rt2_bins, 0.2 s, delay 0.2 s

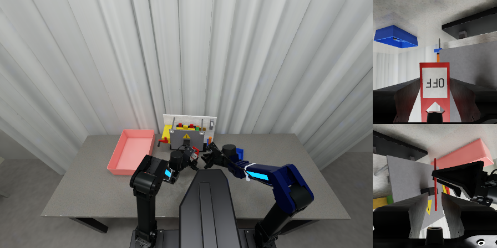R 378 -18 225, 53 70 -48, -72 67 19, 21. L 407 35 183, 68 -61 -41, 67 74 0, 46. Camera -105 74 996, 70 1 -72, -1 -100 -1

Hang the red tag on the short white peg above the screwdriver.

0 128 128 128 128 128 128 194 128 128 128 128 128 128 133
